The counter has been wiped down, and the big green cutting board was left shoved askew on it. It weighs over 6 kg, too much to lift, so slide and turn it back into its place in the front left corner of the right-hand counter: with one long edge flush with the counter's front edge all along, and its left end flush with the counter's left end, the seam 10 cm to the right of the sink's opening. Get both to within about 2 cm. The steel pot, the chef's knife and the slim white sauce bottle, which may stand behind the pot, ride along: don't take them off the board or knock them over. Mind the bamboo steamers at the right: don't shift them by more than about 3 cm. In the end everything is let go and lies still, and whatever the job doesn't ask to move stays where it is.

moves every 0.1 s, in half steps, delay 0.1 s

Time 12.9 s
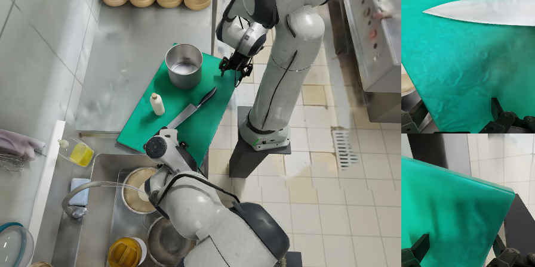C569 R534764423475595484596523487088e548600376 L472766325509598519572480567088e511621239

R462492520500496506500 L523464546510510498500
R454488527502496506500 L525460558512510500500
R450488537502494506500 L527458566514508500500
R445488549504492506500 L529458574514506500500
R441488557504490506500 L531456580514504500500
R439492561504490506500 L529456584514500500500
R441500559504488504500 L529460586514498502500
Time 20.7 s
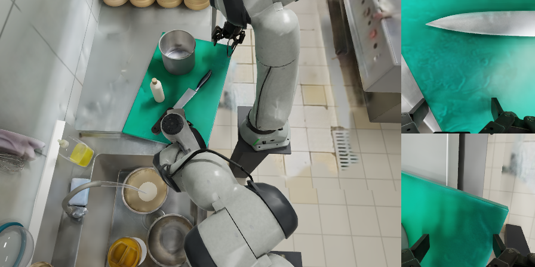C569 R526753459471596493596529503088e534606382 L476764346501597523562482577088e517626250

R516550462 L512466492502504494500
R498552476 L510468492502504494500
R496556484 L506476492
R500554488496498494500 L506486490
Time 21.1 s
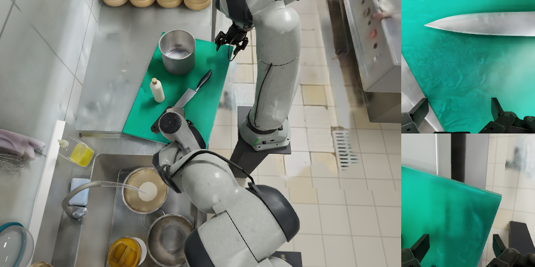C569 R527757455467594492594533501088e535606383 L477761346503597523562480576088e517624248

R502548494496498492500e460528528 L506500488
R506538500498498492500e468524524 L506508490
R506530502498498494500 L504508494
R510524502 L500506500
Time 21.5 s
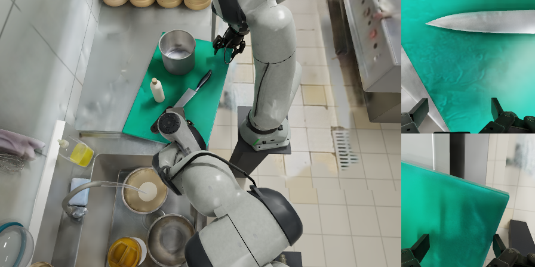C569 R525761454468594491595532502088e532608386 L477759345504597523563480575088e517623247

R510520502 L496502504
R510518500 L496500506
R510518500 L496500506
R510518500 L496500504
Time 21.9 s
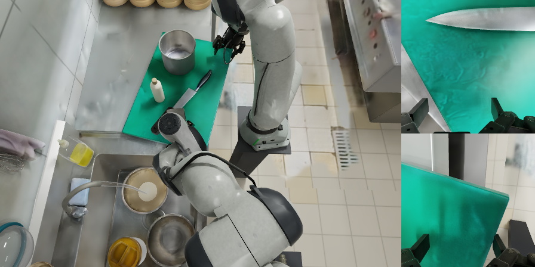C569 R525762454469595490595532502088e531609386 L478760344504597523563480575088e517623247

R510518500 L498500504
R510518498
R510516498
R510514498
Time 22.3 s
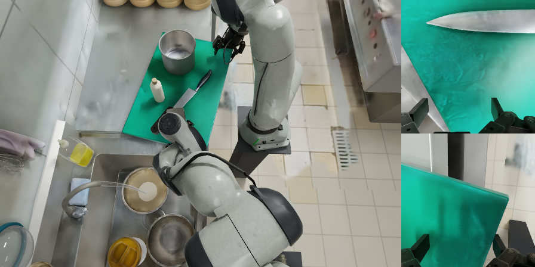C569 R526763454469595491595531501088e531609387 L477759344504597523563480575088e517623247

R506508500
R504502500
hold
R498496500
